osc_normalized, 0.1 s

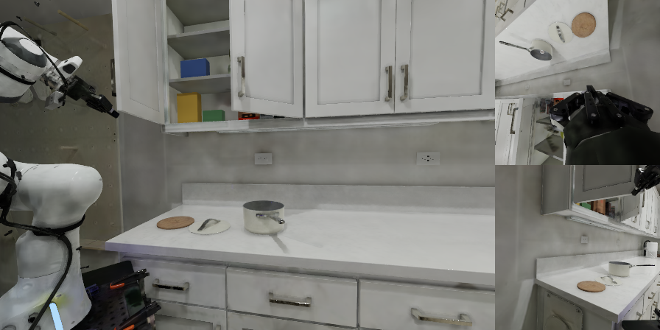R 173 277 520, 81 25 -53, -27 96 3, 0. Camera 94 -683 356, 60 80 -5, 80 -60 -2

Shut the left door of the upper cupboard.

[0.068, -0.057, -0.001, 0.001, -0.008, 0.004, 1.00]
